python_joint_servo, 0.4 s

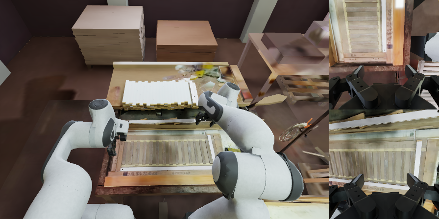R joints 22 -5 -32 -129 13 121 -62, 495 -275 261, -1 23 -97, 0 -97 -23, 85. L joints -1 -40 0 -153 0 112 44, 328 225 315, -2 0 -100, -100 0 2, 85. Camera -87 0 1126, 63 -3 -78, -3 -100 2
right.servo_j([0.380, -0.083, -0.559, -2.255, 0.223, 2.119, -1.083])
right.gripper.move(0.085)
left.servo_j([-0.014, -0.701, -0.005, -2.667, 0.003, 1.947, 0.769])
left.gripper.move(0.085)

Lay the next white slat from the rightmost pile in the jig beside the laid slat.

right.servo_j([0.363, 0.205, -0.544, -1.873, 0.475, 1.934, -1.156])
